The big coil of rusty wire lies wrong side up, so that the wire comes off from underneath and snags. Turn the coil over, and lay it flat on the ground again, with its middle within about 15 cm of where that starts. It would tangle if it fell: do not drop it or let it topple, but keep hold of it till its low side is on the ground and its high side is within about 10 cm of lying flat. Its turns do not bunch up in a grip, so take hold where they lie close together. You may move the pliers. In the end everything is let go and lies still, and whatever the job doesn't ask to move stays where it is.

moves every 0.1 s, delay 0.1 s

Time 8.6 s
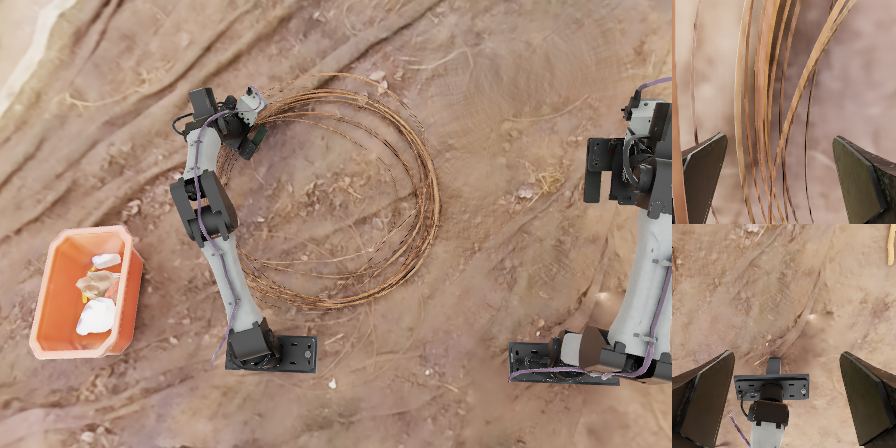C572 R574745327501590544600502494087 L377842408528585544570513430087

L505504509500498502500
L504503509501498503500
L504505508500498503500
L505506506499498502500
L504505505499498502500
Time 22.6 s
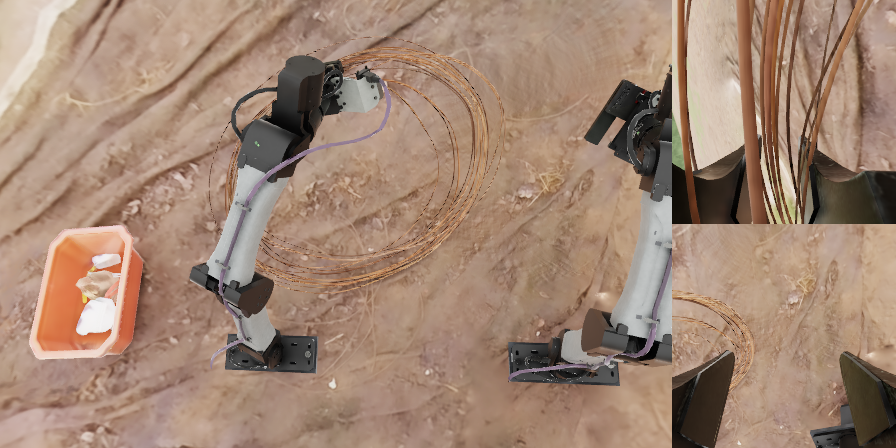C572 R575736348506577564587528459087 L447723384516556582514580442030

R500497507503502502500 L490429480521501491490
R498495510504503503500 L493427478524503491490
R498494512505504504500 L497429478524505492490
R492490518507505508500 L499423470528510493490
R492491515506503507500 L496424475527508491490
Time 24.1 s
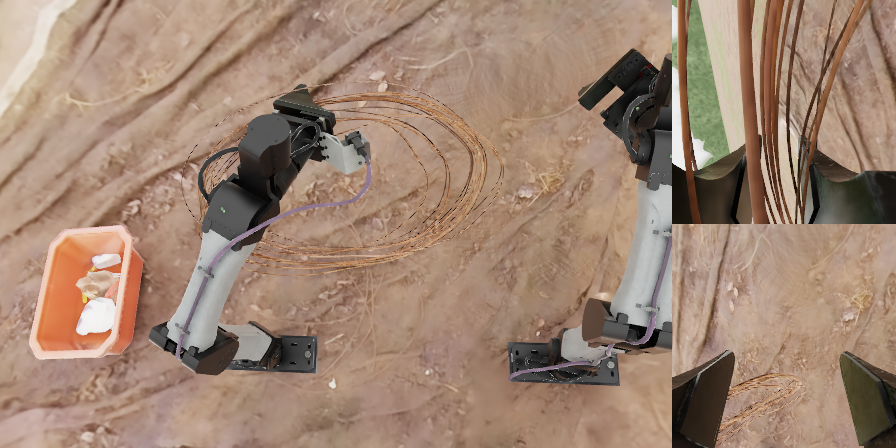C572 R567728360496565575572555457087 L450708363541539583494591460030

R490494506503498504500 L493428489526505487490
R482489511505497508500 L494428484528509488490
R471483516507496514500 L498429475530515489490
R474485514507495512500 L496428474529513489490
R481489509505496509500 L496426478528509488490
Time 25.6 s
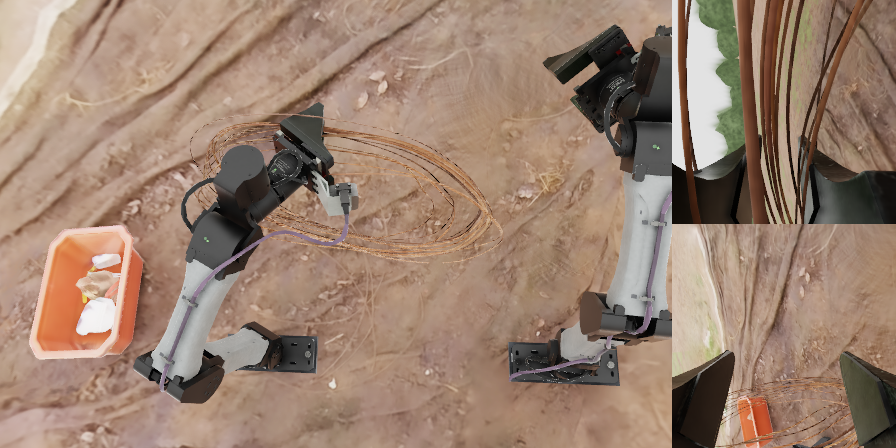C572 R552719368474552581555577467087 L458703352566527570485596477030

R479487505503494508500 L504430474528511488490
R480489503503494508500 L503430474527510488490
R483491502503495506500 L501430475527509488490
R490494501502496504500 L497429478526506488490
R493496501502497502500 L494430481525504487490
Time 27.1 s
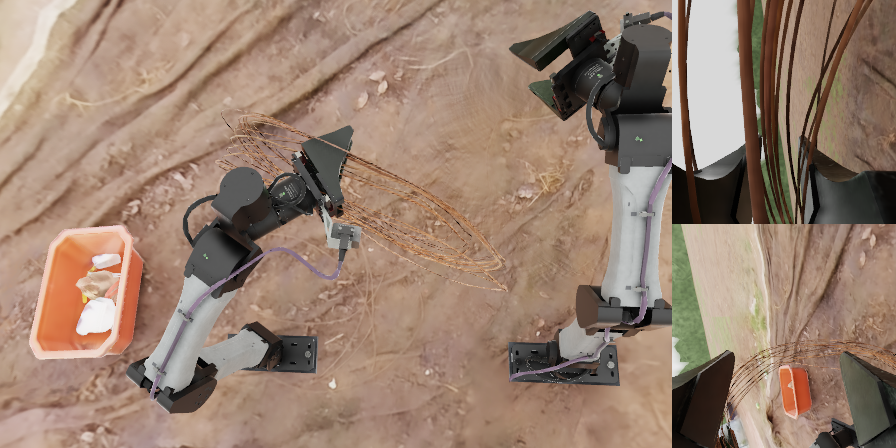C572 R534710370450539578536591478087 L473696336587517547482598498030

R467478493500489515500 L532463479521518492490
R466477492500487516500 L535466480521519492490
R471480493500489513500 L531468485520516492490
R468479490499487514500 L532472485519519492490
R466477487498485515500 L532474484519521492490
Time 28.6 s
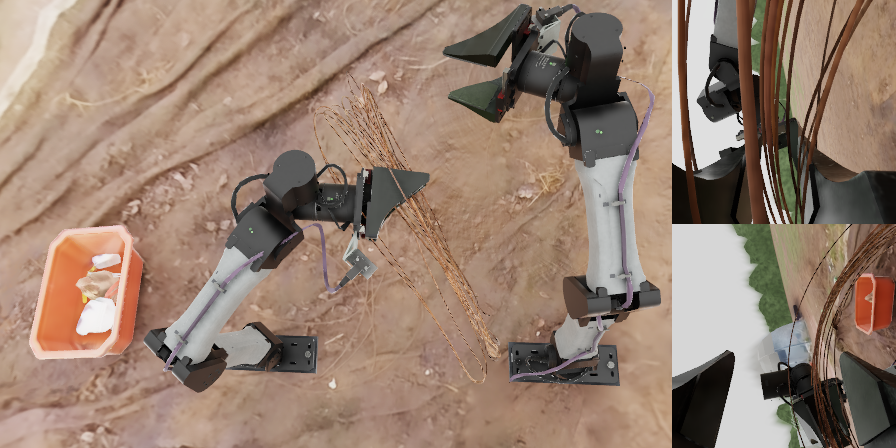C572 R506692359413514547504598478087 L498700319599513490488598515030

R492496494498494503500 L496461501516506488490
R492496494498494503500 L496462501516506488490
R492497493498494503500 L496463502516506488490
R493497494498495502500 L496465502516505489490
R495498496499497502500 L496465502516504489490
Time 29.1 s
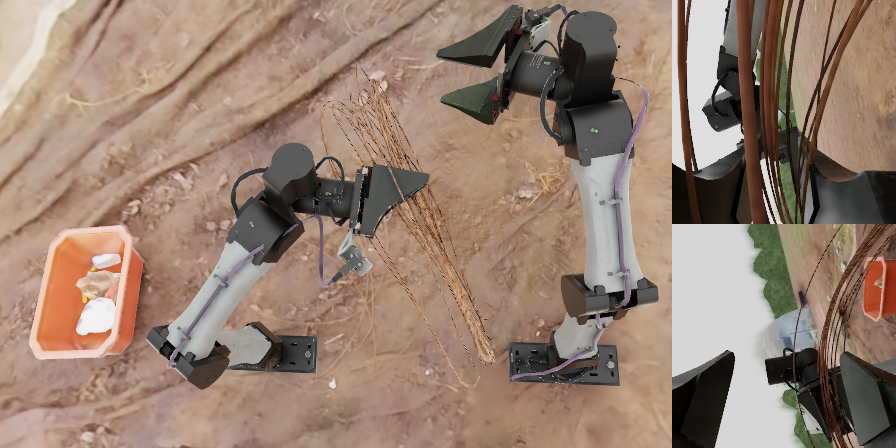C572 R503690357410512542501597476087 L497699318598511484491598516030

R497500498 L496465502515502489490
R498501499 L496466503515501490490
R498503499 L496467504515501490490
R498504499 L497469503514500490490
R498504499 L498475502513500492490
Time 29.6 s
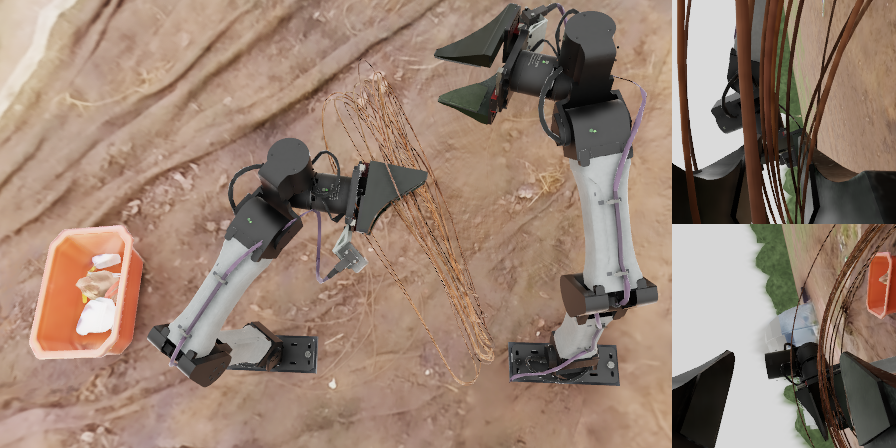C572 R503689357409510541500597477087 L497695318598508482496598521030

R499503499 L500482501510500494490
L500487500507500496490
R500499498 L500493501504500497490
R501498498 L500497501
R501498498
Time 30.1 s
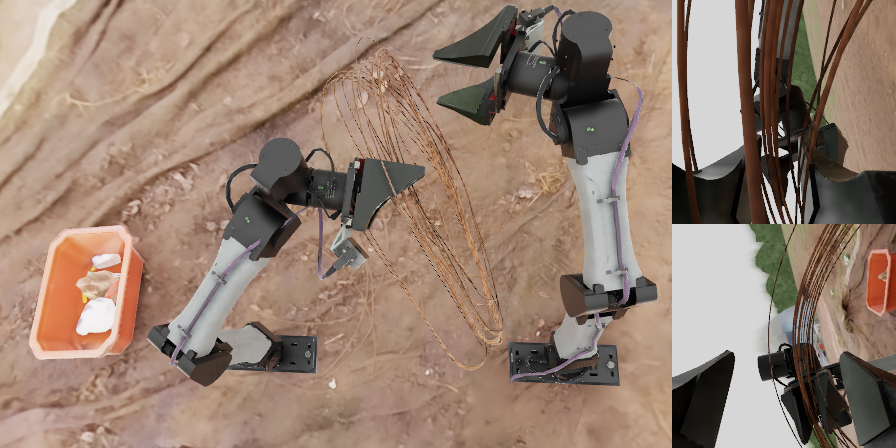C572 R502691357409511540501597475087 L496690318598504482501596529030

R501498498 L500502502
R500499498 L500503502
R500499498 L500503502
R501498498 L501504501
R501496497 L501504501
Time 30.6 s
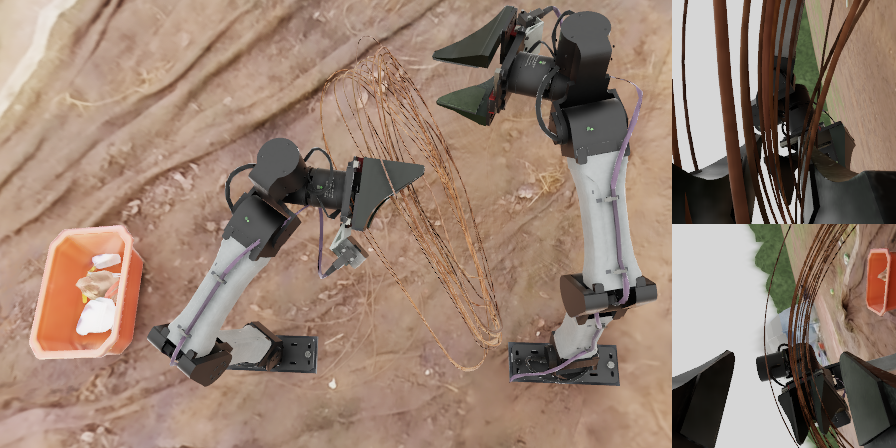C572 R502691358409511540501597474087 L496690318598504482502595530030

R501496497 L501504501
R501496497 L501503501
R501496497 L501504501
R500497498 L501504501
R500497499 L501504501
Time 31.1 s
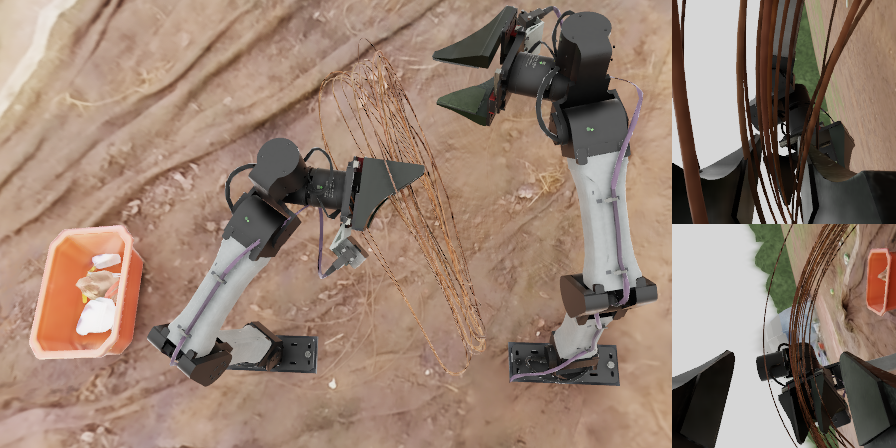C572 R502691357409511540501597475087 L496690318598504482502595530029

L501503501
L501503501
L501503501
L501503501
L501503501
hold
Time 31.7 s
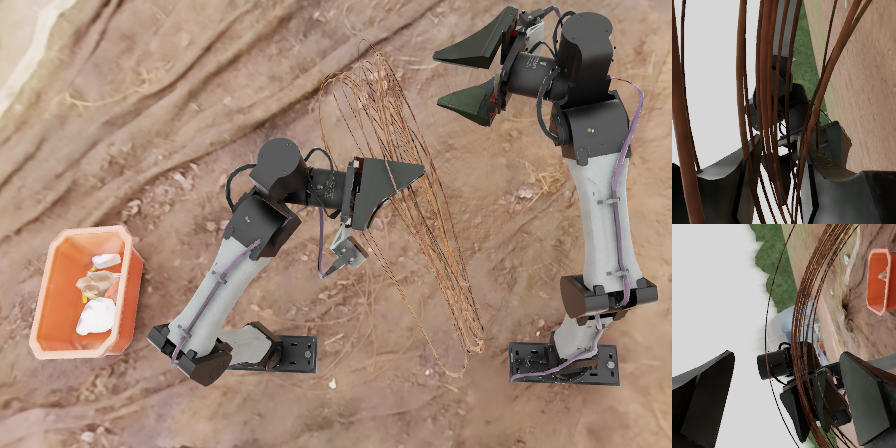C572 R502690357409511540501597476087 L496690318598504482502596529029

hold
hold
R500502501
R500502501
R491507495496501497470 L500501500
R482512489494503494470 L500503498499500502490
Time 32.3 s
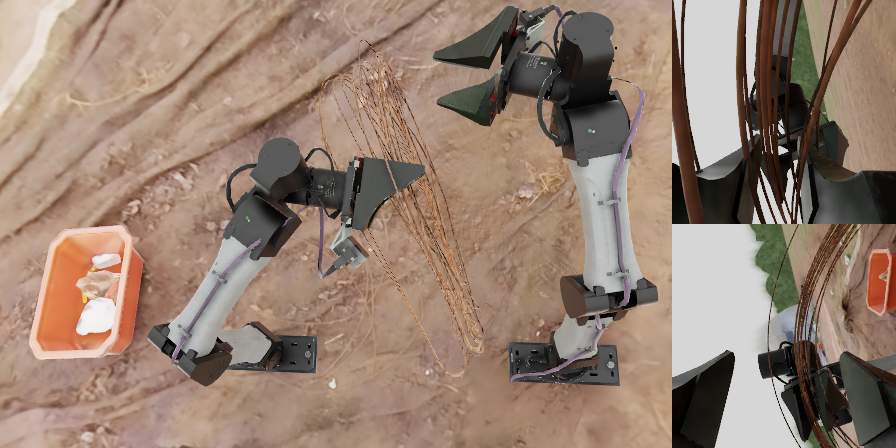C572 R502690356409510540501597476075 L496690318598504482502596529029

R472516483491504492482 L499504497498501503490
R468518481491506490500 L499505495497502504490
R476515484493508491500 L498505495497502504490
R481510488495508492500 L498502494498502503490
R485508493497508494500 L498498493
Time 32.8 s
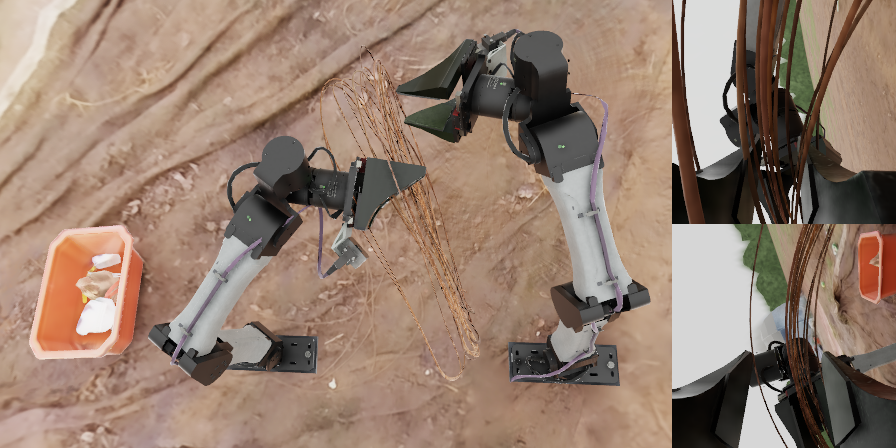C572 R488693348409520537508595469057 L497694319598507482498597525029

R486508495497507495500 L498495492
R488508496497507496500 L497494492501503500490
R491507497496506497500 L497494493
R496507500497506497500 L497494493
R497508501496505497500 L498494492501503500490
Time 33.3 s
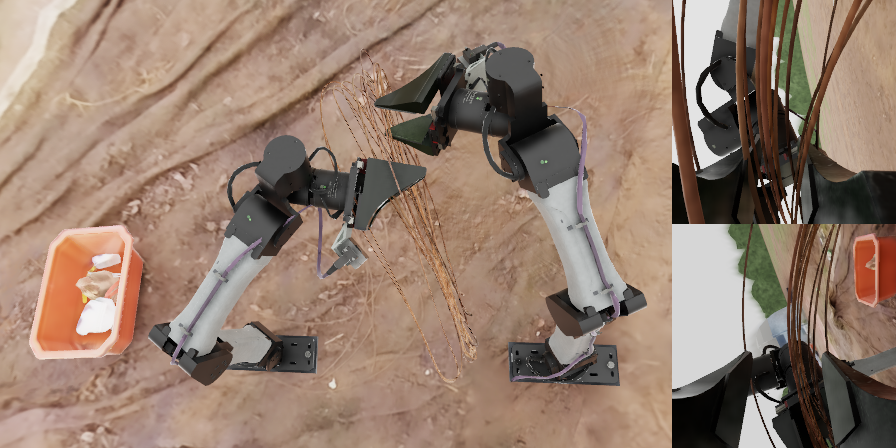C572 R481693344411522539510594468057 L497694319598507481498597525029

R497509502497505497500 L498494492501503500490
R496508501497504497500 L498494493
R495507500497504498500 L499497495
R495507500497504498500 L499499497
R496507501497504498500
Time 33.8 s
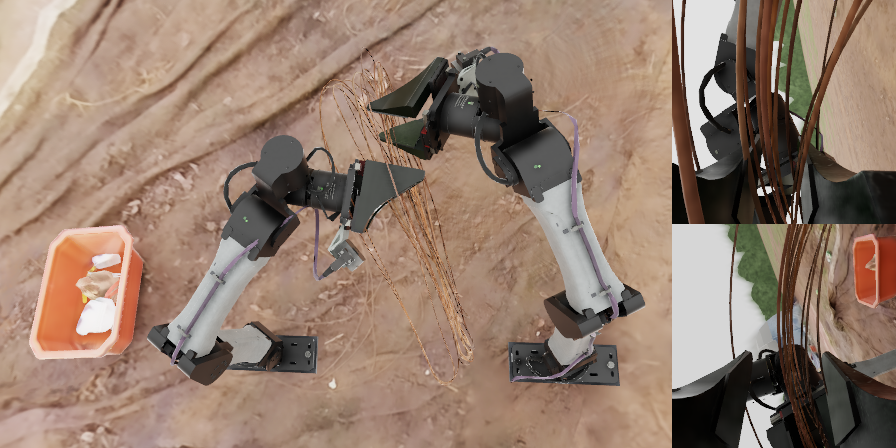C572 R478694343411523540510594467057 L496692317598507479498597526029

R499507502498504498500
R501506504498504498500
R502506504498504498460
R503506504498504498460
R502506504498503498460
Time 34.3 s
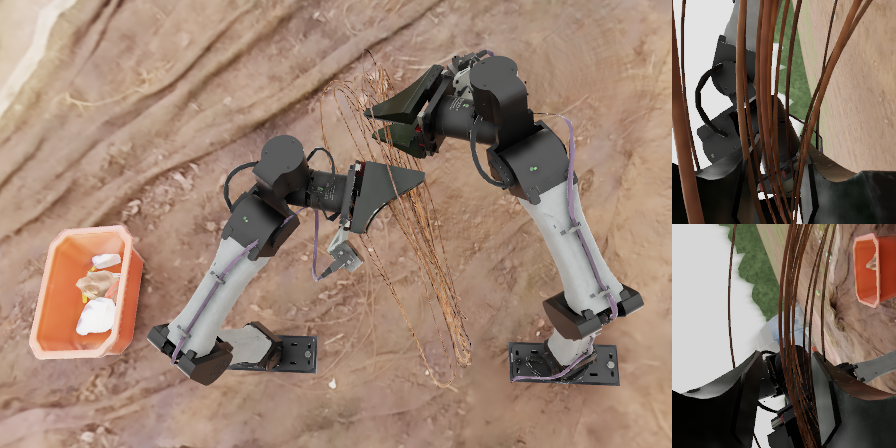C572 R477695343411525539511593466022 L496691317598507479499596527029

R503503505499504499478 L501504502
R503503505498504499479 L501504501
R503503505498504500480 L501504502
R502502505497504500480 L501504502
R502502505497503500490 L501504502
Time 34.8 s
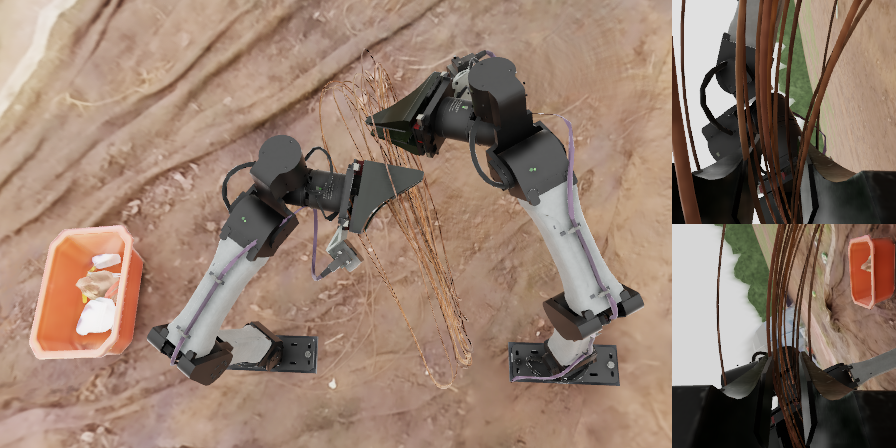C572 R477695343412525540512594468020 L496691316597507479499597526029

R502502504497503500490 L501504502
R502502504497503500490 L501504502
R501502503497502500490 L501504502
R501502503498502500490 L501504502
R500501502 L501504502
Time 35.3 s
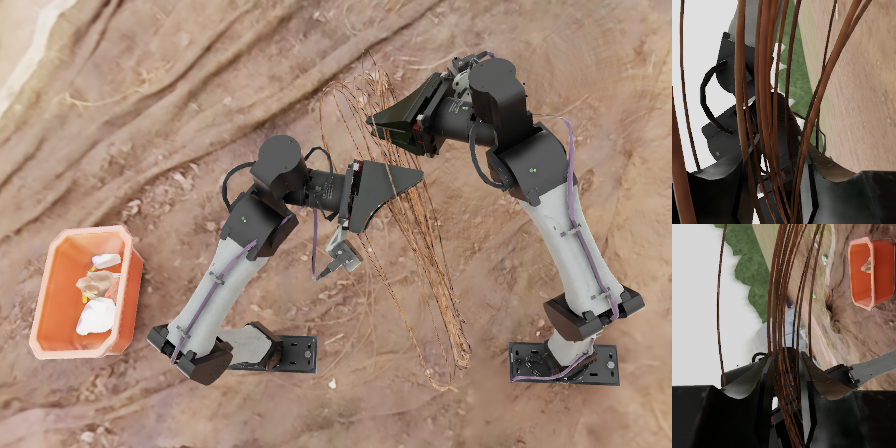C572 R477695343412525541512594468019 L496691317597507479499597526029

R500501502 L501504502
R500501502 L501504501
L501504501
L501503501
L501503500
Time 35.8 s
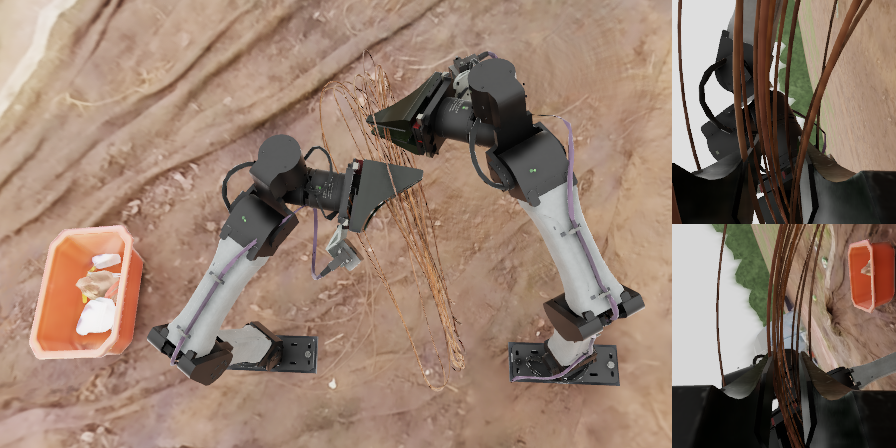C572 R478695343413526542512594467019 L496691317598507479499596526029

L501503500
L501503500
L501503500
L501502500
L501502500
L501502500
L501502500
L501503500
L501503500
L500503500
L500503500
L500503499
L500503500
L500503500499500501533
L500503500499500501533
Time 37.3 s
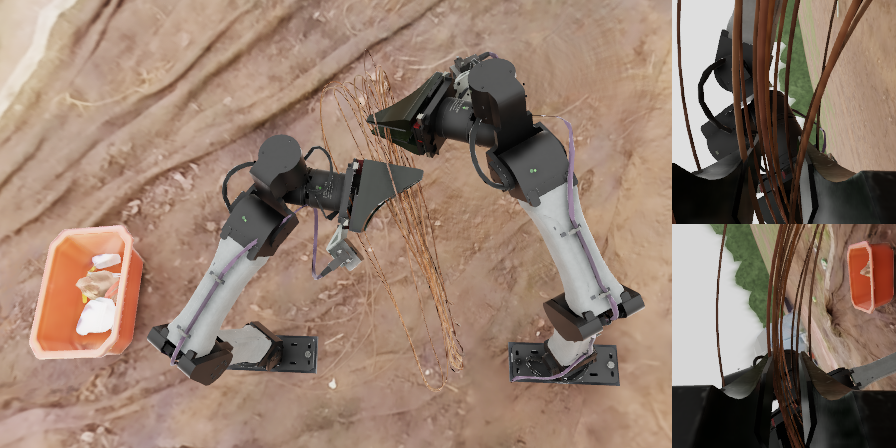C572 R478695344413526543511593466019 L496691317598507479499596528032

L500503500498500501528
R500498494504496500490 L498502502496499501500
R500493492508495500490 L498502503495499502500
R500491492510495500490 L498501503496499501500
R500491493510495500490 L498500502496499501500
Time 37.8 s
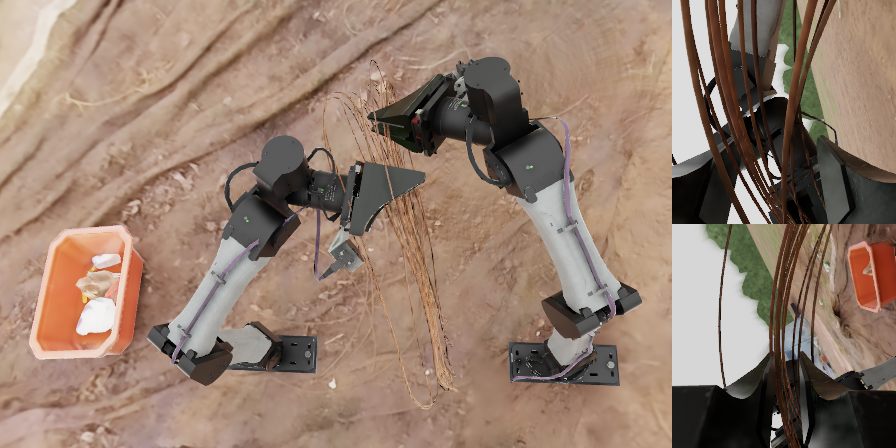C572 R478698346415530544510590458018 L496692316597507478499596529060

R500491493509496501490 L488498500497496501500
R500491493507496501490 L478497497498493501500
R501493494505498501490 L464495492499489500500
R502493494503499501490 L454492490500487499500
R503494495 L454492489500487499500
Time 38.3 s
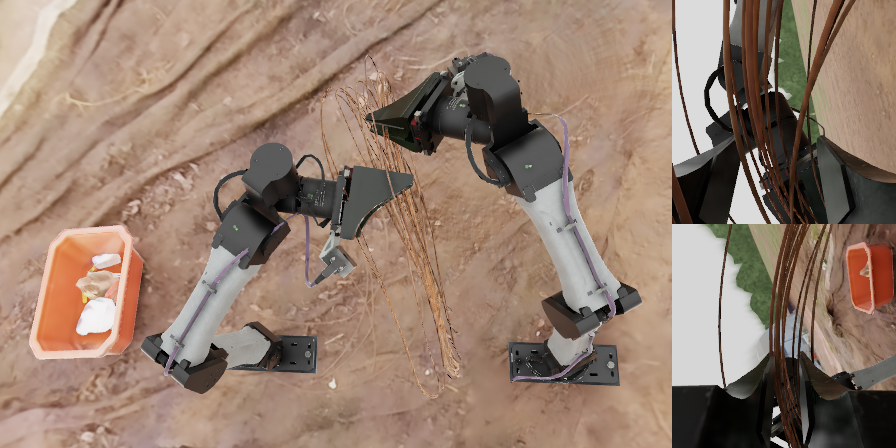C572 R477697345413527542512593465018 L488692314599508486496596526060

R503494499502500501490 L456493491500487500500
R502495504504500501490 L458499494499486501500
R502496510505500501490 L457502496498486501500
R503493523512499501490 L463503496497488501500
R504490534519499502490 L470502496498491501500
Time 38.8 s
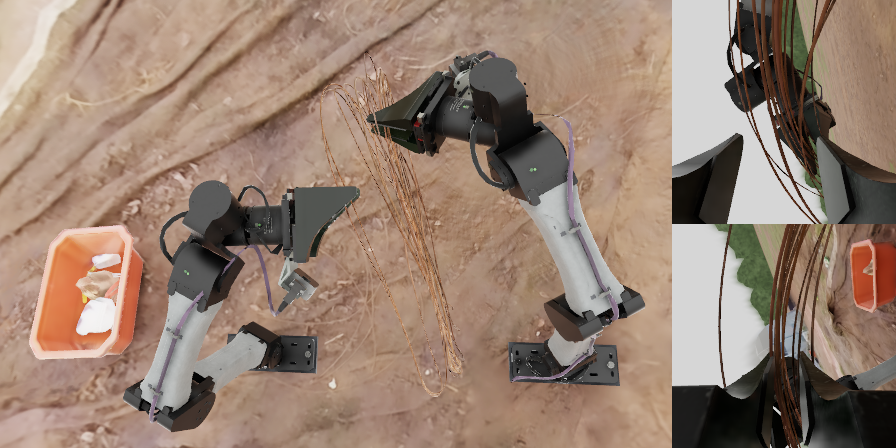C572 R479694344412523542510594469018 L470688311600506504493596528060

R502491543526498503490 L481503497498494501500
R499496550529498503490 L488505499497496501500
R497503552531497503490 L494505498
R496509552531497503490 L496504499
R494517551531496502490 L497503499
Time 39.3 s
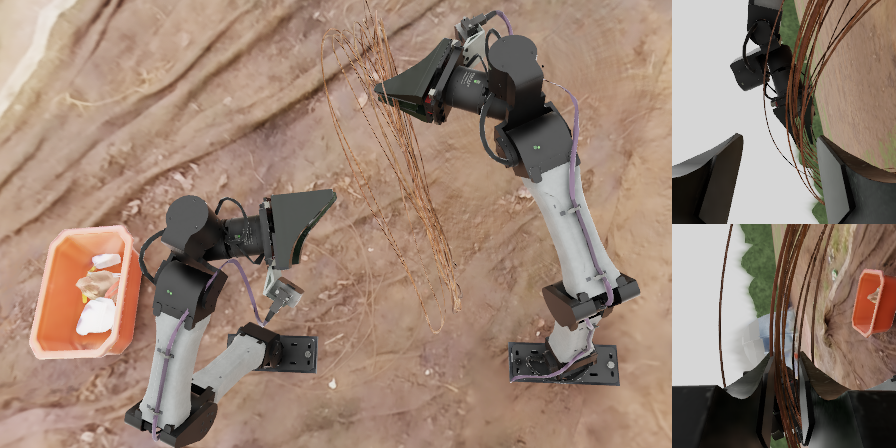C572 R481690356410506543506600498018 L465689311599507510490596525060

R494521550532496502490 L498502499
R490526547533496501490 L498501498
R488529545535496501490 L498500498
R490520535530498501490 L498500498
R483519523526499499490
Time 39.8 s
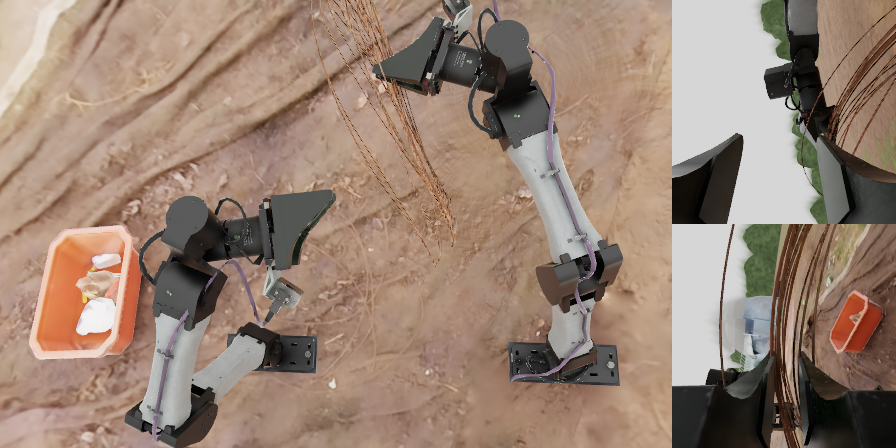C572 R478701370406494534503597524018 L465689311599507511490596525060

R475519513523500497490
R467524508521500495490
R471522510518501496490
R466527508516502494490
R464530507514503493490
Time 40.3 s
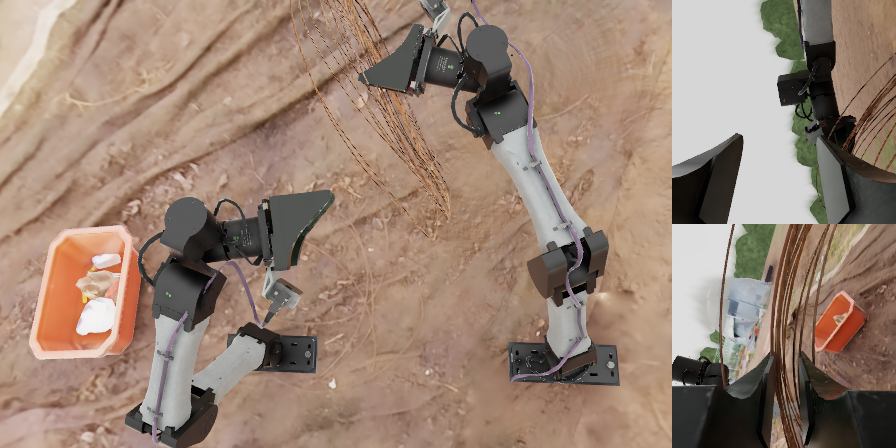C572 R470706367404494527504593536018 L465689311599507511490596525060

R461533505514504492490
R466531508512505492490
R465534510511506491490
R464537511511507490490
R461538511511508489490
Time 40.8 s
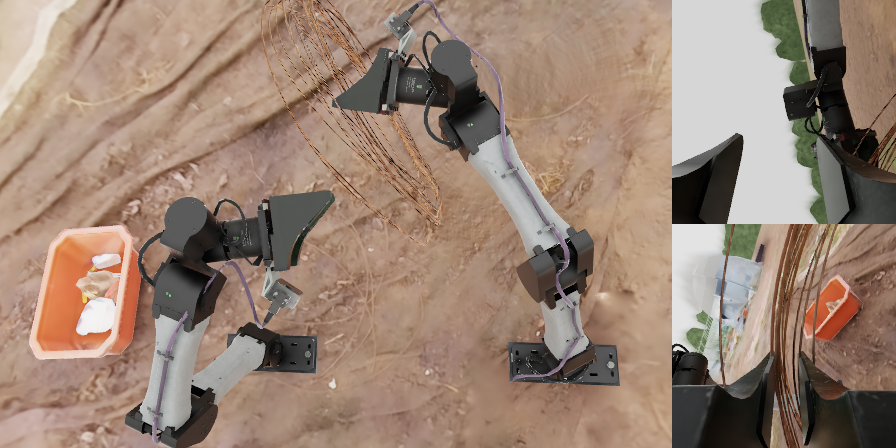C572 R458713361402499520508591541018 L465689311599507511490596525060

R467532512512508491490
R465534510511506490490
R463537509511505489490
R457541506512505488490
R463540507511504489490
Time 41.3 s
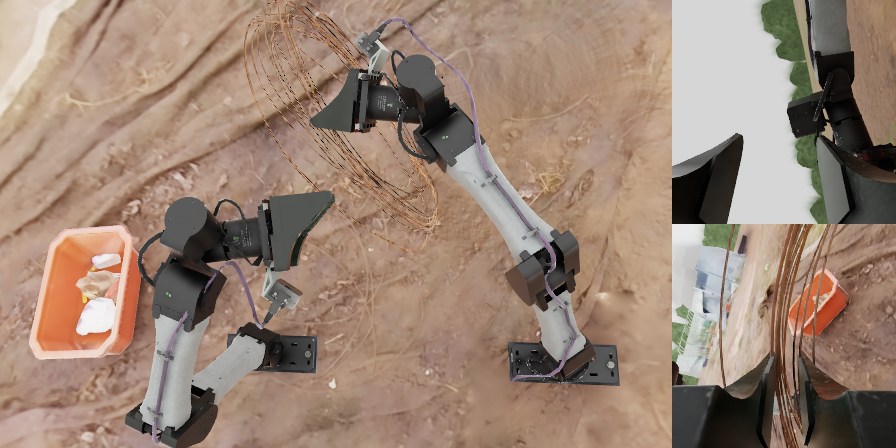C572 R447718355402506520515588546018 L465689311599507510490596525060

R464543506511504489490
R463546505511503488490
R460549504512503487490
R465547506511503488490
R466551504511502488490
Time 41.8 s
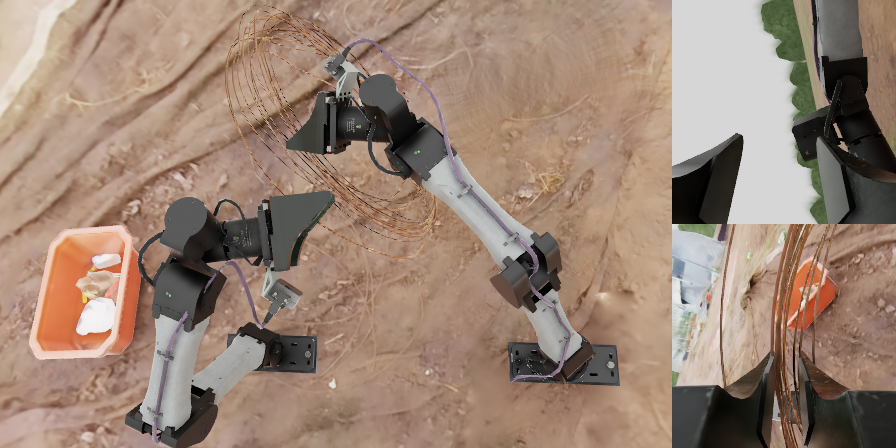C572 R435725348403514518521584550018 L465689311599507510490596525060

R466553503511501487490
R464557502512501486490
R468554505511501488490
R470558502511501487490
R470560502511501487490
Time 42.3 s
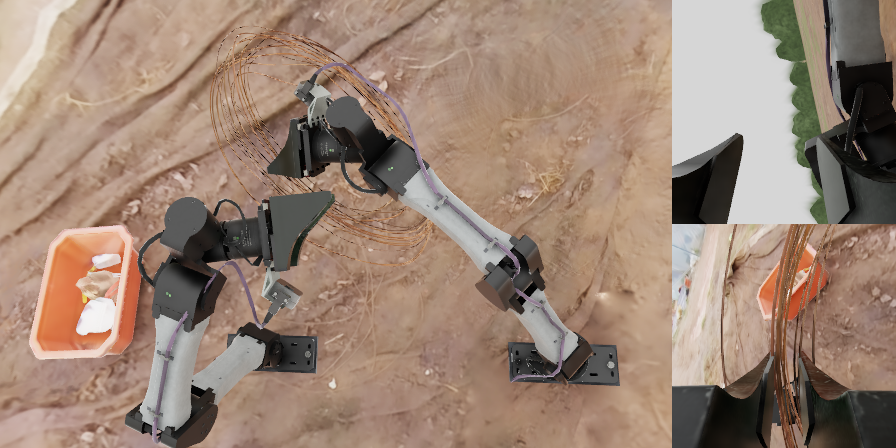C572 R425733341404522515526580554018 L465689311599507510490596525060

R468564500512500486490
R473561504511501487490
R474565503511500486490
R475566502512500486490
R474570500512499485490
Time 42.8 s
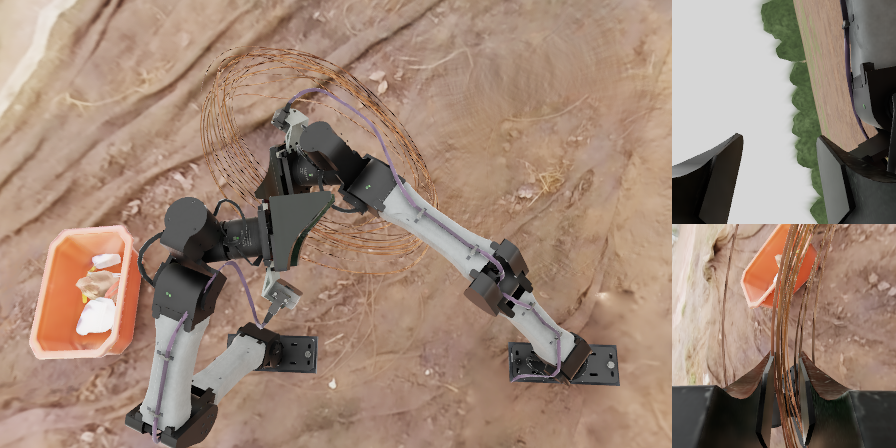C572 R416743333405529512531575559018 L465689311599507510490596525060

R478565504512500486490
R480569503512500486490
R481571501512499485490
R481574501512499485490
R484571503512499486490
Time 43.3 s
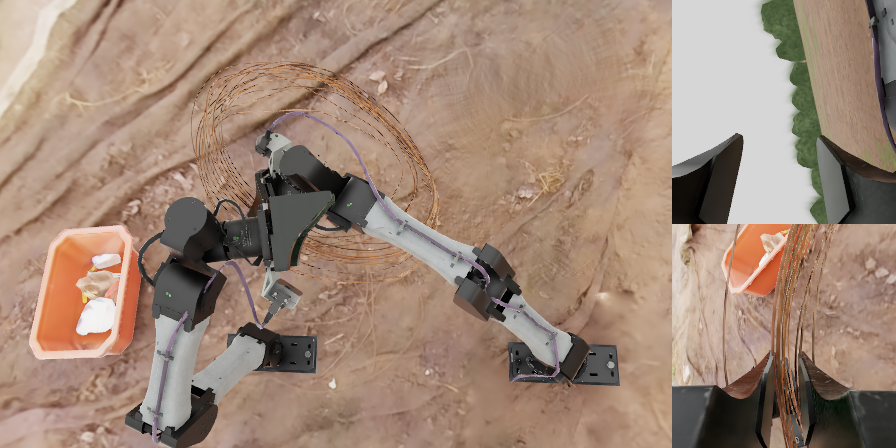C572 R410754326407536510534569564018 L465689311599507510490596525060

R486575503512500485490
R486578500512499484490
R486583498513499484490
R489574504511499486490
R493566509510500487490
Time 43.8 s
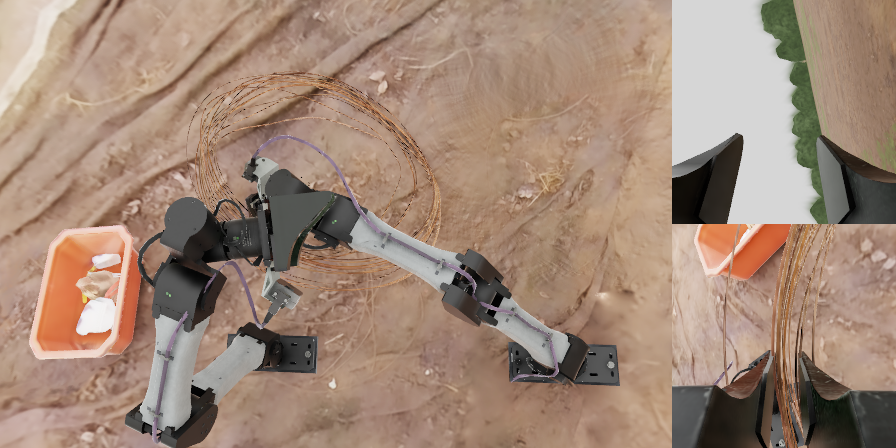C572 R405767318411545508538562569018 L465689311599507510490596525060

R494567508511500488490
R495572506512500487490
R494581501513499485490
R495571505511500487490
R496563507510501488490
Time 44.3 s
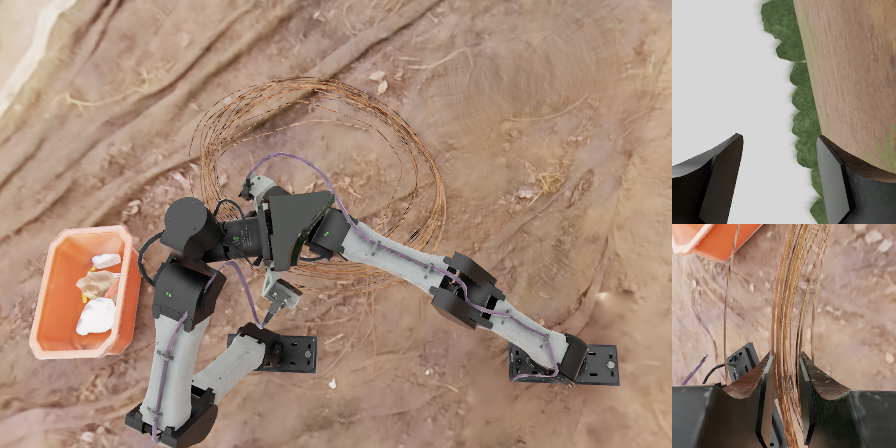C572 R403779315414551508540555573018 L465689311599507510490596525060

R498566507510500488490
R499572504511500487490
R499583501512499485490
R500576504511499487490
R502567507510500488490
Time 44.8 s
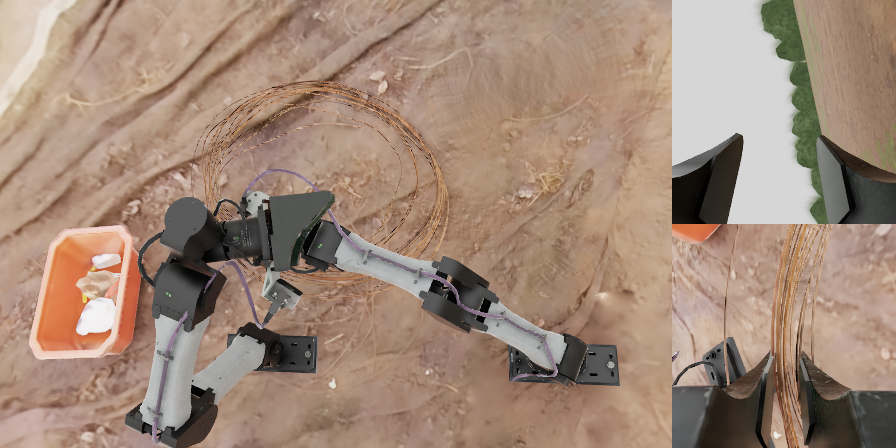C572 R402790311418557509542548577018 L465689311599507510490596525060

R503567506510500488490
R502573505510500487490
R502584503511500485490
R505578505510500485490
R507569504508500486490
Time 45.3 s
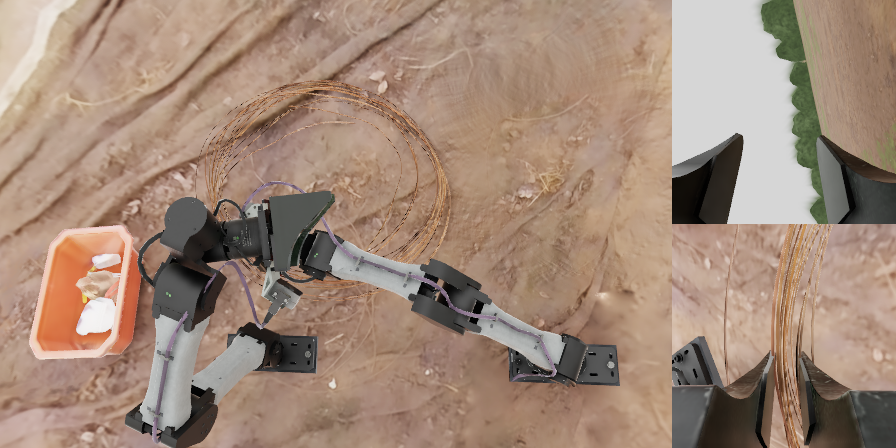C572 R401802310422561512544541580018 L465689311599507510490596525060

R507568505508500486490
R506574505509500486490
R505584506510500484490
R506572507509501486490
R507560508507502487490
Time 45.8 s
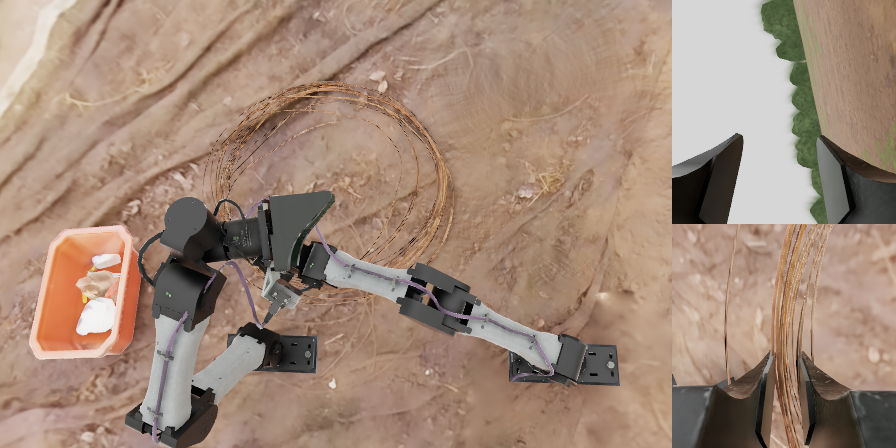C572 R400818309427567514546532583018 L465689311599507510490596525060

R508552507507502489490
R506550507507502489490
R508555507507502488490
R510557507507502487490
R513556506507501487490
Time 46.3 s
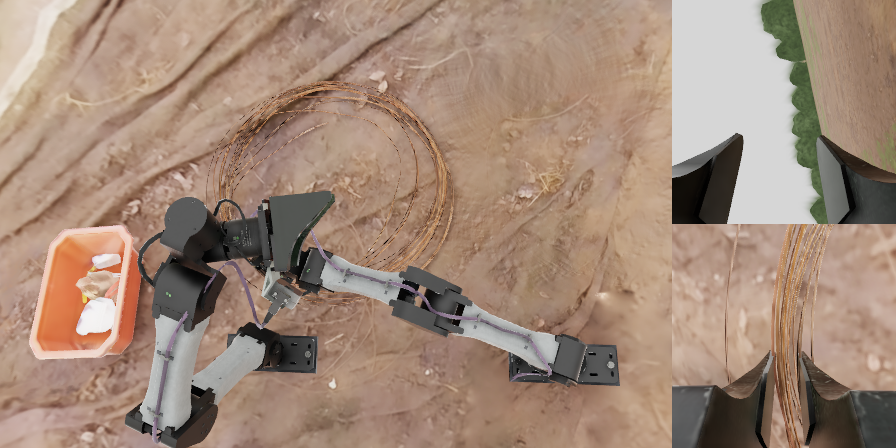C572 R399824309429568517547528584018 L465689311599507510490596525060

R513552505506501487490
R513549506506501488490
R513549505505501488490
R515550504505501487490
R516551504505501486490
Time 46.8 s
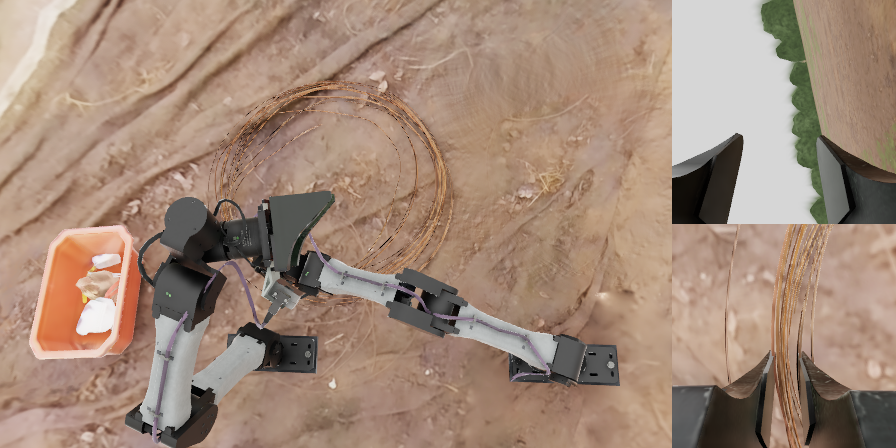C572 R398828310430568519548526584018 L465689311599507510490596525060

R517551503505501486490
R519548503504500486490
R520547502504500486490
R520546502503500486490
R520546502503500486490
R520546502503500486490
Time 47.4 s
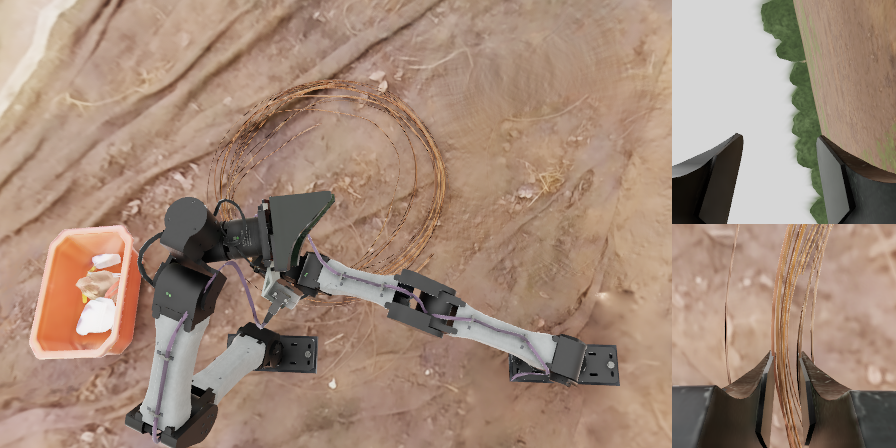C572 R397829310430568520548524584018 L465689311599507510490596525060

R520544501503500487490
R519536499501500488490
R516526499500501491490
R512516498498501493490
R509511497498501495490
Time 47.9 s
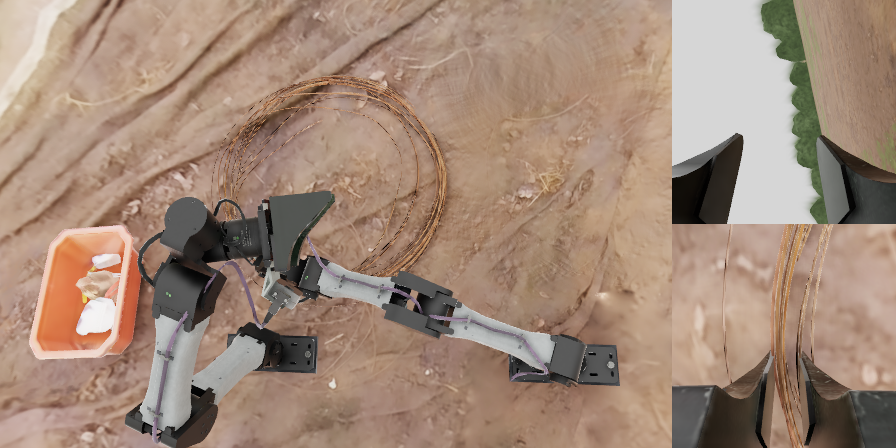C572 R400838310435573522548517586018 L465689311599507510490596525060

R507509497498501497490
R505507498498501498490
R505506498498502498490
R505507498498501498490
R504506498
R504505499
R503505498
R503505498
R503505498
R503505498
R503505498
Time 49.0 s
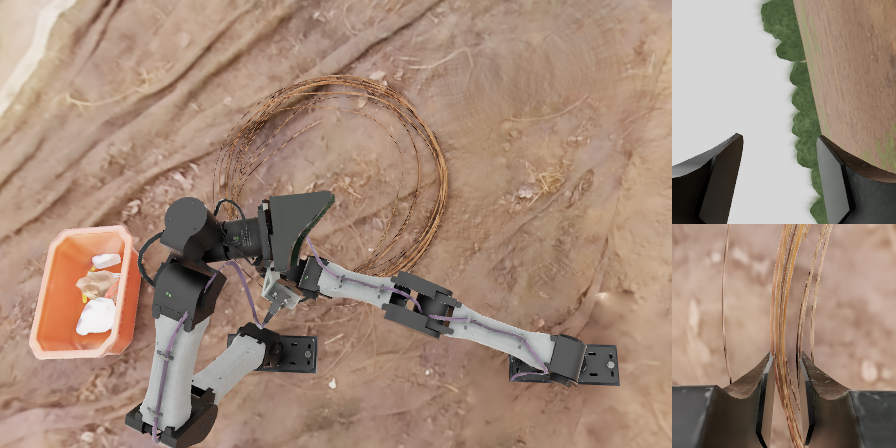C572 R400839310436574522548517586018 L465689311599507510490596525060

R503505498
R503505498
R503505498499501499536
R503504499499501499536
R501502500500500499529
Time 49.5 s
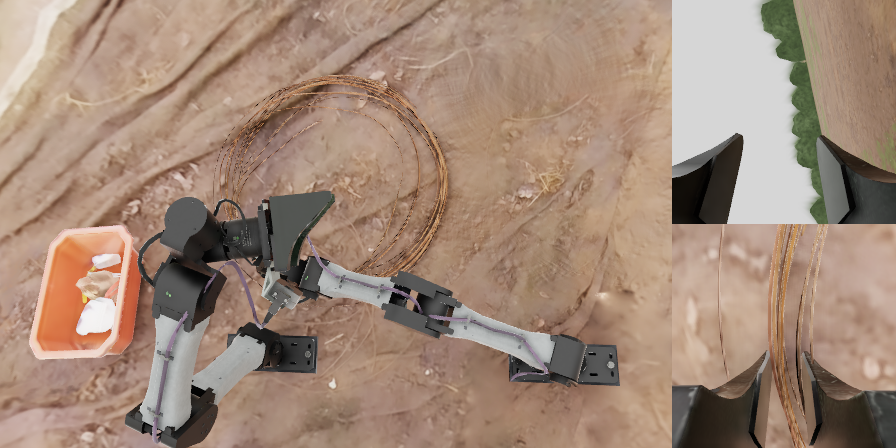C572 R403842309440578520551518584051 L465689311599507510490596525060

R500500500500500500500
R500500500
hold
hold
hold
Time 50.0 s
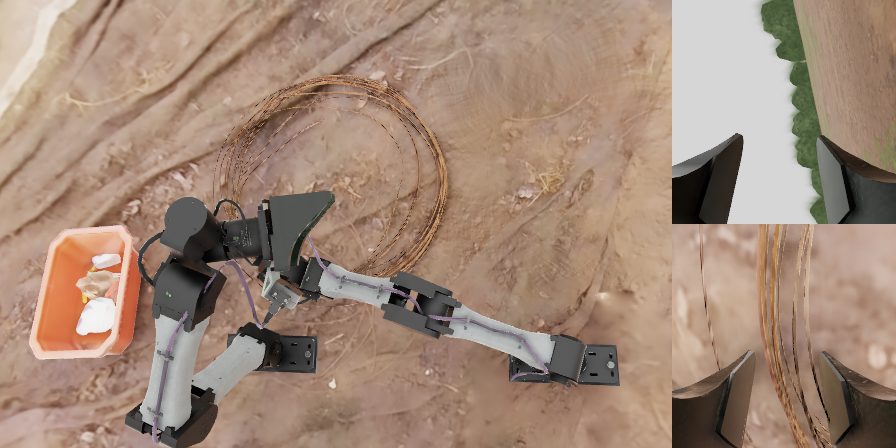C572 R403842309440577521553519583053 L465689311599507510490596525060

R502495499
R505489499
R509479497
R511468496
R512450495502497501500
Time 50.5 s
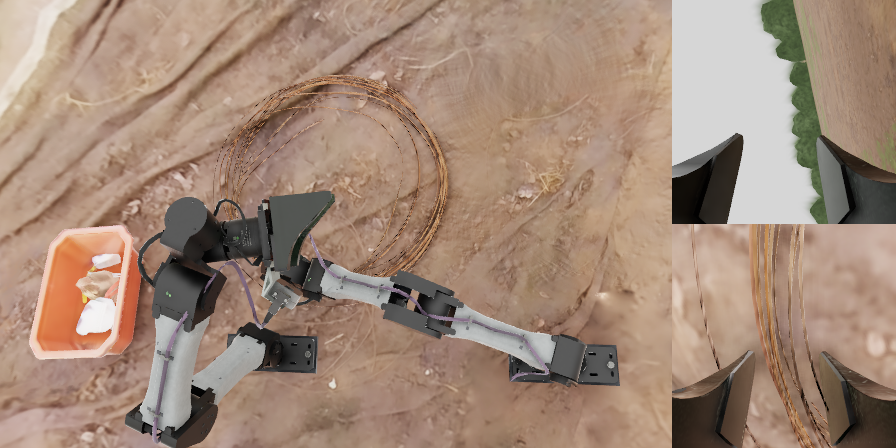C572 R408843307443580520555519582053 L465689311599507510490596525060

R510432496503497504500
R507410498504497508500
R491411503506497512500
R479420507507497515500
R481415506508496515500
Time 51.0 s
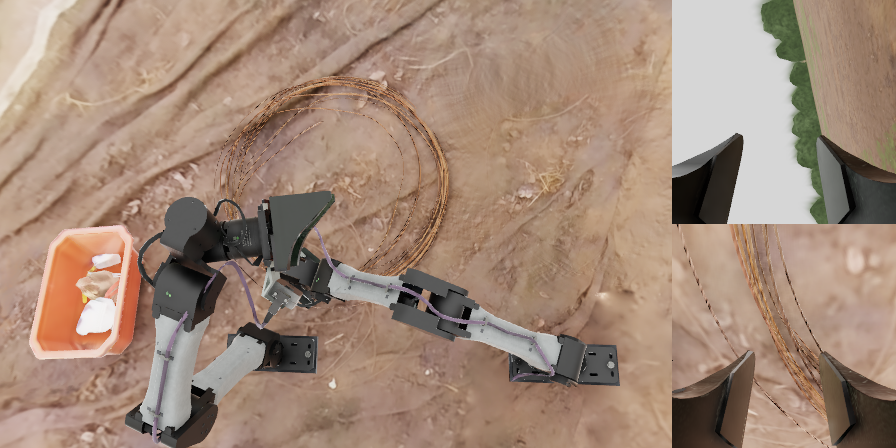C572 R419832303451585517557516581053 L465689311599507510490596525060

R485430505507496513500
R493413502507496513500
R485417505507496515500
R481425506507496515500
R486416504508496515500
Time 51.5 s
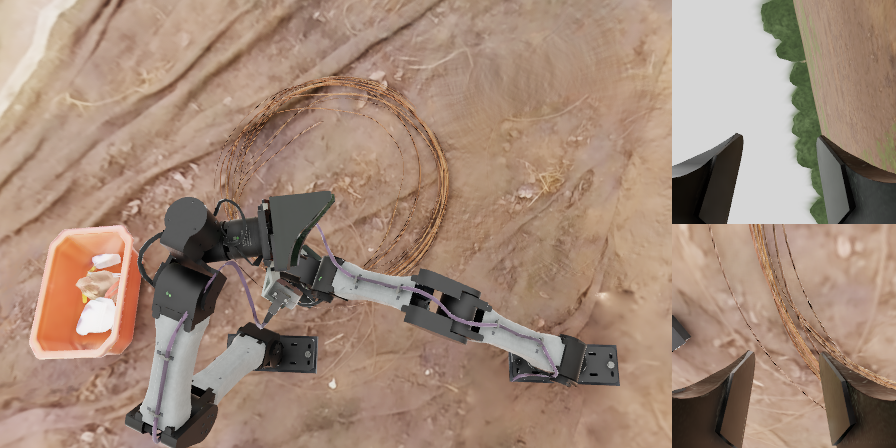C572 R423822302451585517557516580053 L465689311599507510490596525060

R487428504507496513500
R485432504507496514500
R479439506507496515500
R479447506507496514500
R480450506507496514500
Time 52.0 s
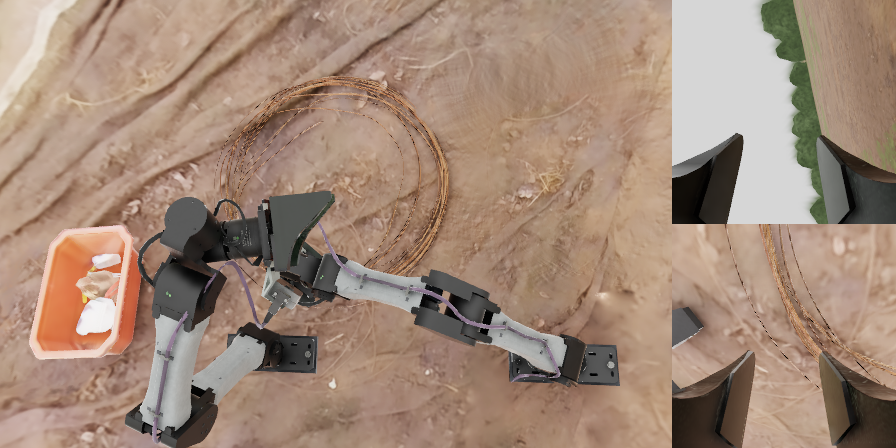C572 R425816301452586517557516580053 L465689311599507510490596525061

R479450507507496514500
R479452507507496514500
R481460506507497512500
R483472505505497510500
R488486503503498506500
